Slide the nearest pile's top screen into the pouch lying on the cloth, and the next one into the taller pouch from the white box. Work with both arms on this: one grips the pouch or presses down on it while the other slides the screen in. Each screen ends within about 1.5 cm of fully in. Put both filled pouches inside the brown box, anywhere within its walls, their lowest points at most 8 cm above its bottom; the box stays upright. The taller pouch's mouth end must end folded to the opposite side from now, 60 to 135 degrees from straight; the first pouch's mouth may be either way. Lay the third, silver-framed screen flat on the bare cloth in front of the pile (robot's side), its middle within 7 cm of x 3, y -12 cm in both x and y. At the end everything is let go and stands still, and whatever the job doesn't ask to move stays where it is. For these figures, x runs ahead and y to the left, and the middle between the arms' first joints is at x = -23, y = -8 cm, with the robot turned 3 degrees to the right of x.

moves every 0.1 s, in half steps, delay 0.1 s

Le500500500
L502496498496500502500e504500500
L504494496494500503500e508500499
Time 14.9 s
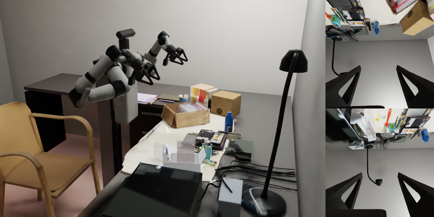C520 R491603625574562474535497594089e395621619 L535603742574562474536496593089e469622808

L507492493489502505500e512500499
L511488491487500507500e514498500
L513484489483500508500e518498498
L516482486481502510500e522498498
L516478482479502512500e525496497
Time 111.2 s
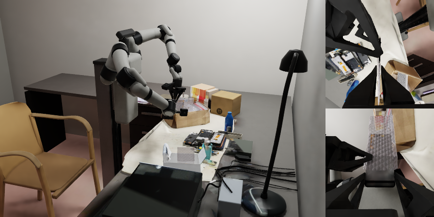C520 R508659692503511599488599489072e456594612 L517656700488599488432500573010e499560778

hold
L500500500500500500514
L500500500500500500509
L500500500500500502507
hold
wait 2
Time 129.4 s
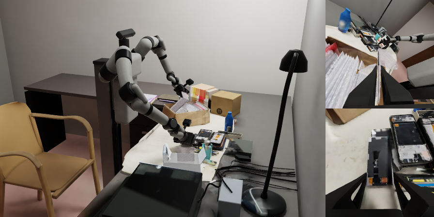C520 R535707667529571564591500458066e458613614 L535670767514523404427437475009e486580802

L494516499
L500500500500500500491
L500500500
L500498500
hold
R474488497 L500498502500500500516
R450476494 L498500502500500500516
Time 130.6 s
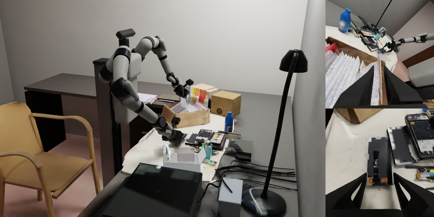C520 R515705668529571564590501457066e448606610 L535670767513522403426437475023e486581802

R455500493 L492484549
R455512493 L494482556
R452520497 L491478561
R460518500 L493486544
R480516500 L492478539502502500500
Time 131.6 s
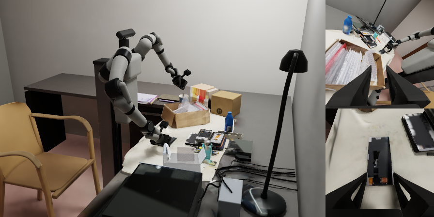C520 R502710667530571563590500457066e442606609 L532655786507526404421442479037e479574804

R508496501 L498468498500508496513
R508496501 L494468495502510496512
R506498499 L496462496503510494507
R504498498 L500466496501508494500
R504498498 L498474498500506496500
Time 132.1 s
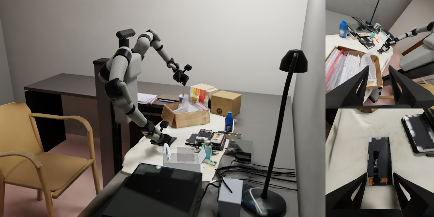C520 R502710668530571563590500457066e442607609 L533648786502528404417447482049e475570804

L496480498500506498500
L496480498
L496482496500506498500
L496482498500506498500
L498482498500506498500
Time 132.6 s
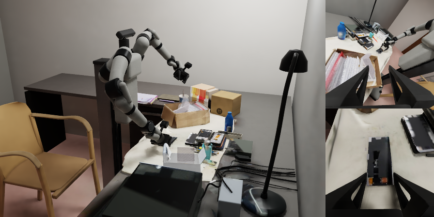C520 R502710668531571563590500457066e442607609 L532645785500529404416448484049e473569804

L498486498
L498490498
L496494500
L494496499
L496496500
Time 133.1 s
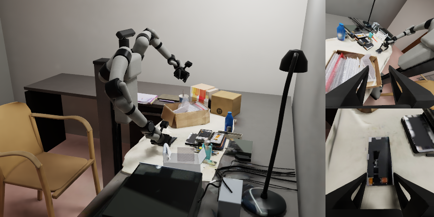C520 R502710668531571563590500457066e442607609 L532643785499530405416449485049e472568804

L498496500
hold
hold
R500500500500500500517
R500500500500500500517
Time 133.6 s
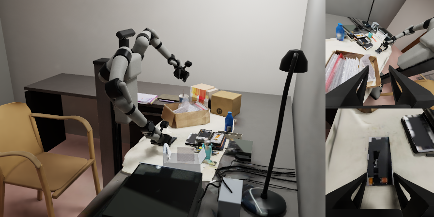C520 R502710668531571563590500457066e442607609 L532643785498529404415449486049e472568804

R500500500500500500516
hold
hold
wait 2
R499476494
R497454490
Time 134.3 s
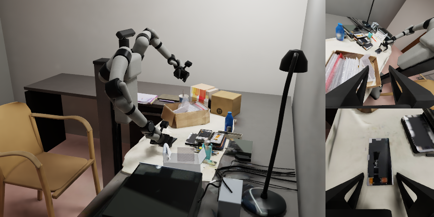C520 R503709667531571563590499457081e441604608 L532643785498529404415448486049e472568804

R491430477
R480428466
R479424457
R483420458
R485452474
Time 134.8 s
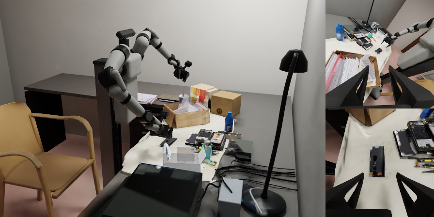C520 R502690660531571563590498457081e435591607 L532643785498529404415449486049e472568804

R489484491
R487504505
R489504507
R489504507
R487504507
R489502507
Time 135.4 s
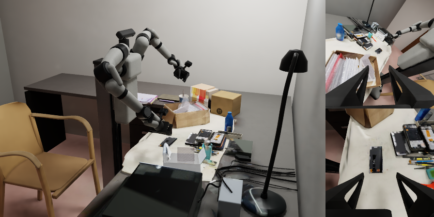C520 R502687658532571562590498457081e431587608 L532643785498529404415449486049e472568804

R493502505
hold
hold
hold
hold
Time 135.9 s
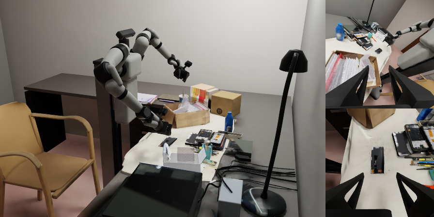C520 R501687659531571563590499457081e431587608 L532643785498529404415449486049e472568804

hold
hold
hold
hold
hold
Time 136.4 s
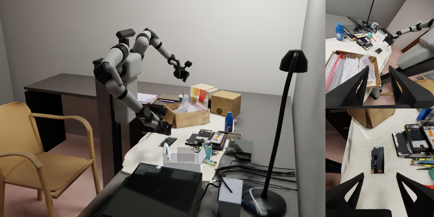C520 R501687659531571563590499457081e431587608 L532643785498529404415449486049e472568804

hold
hold
hold
hold
hold
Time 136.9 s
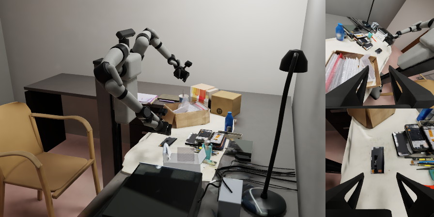C520 R501687659531571563590499457081e431587608 L532643785498529404415449486049e472568804

done
